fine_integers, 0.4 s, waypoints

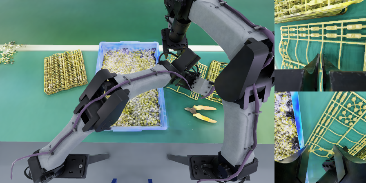R 457 -154 106, 26 -4 -96, 5 -100 5, 48. L 363 -251 20, 9 -75 -65, -75 38 -54, 4. Camera 56 0 553, 43 1 -90, 1 -100 -1
45666,-15377,10644,30692,897,4055,4809,36279,-25141,1984,11433,-23673,11438,409

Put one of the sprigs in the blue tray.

47301,-6396,10741,30688,2174,7307,3534,36283,-25146,1987,11424,-23664,11464,0
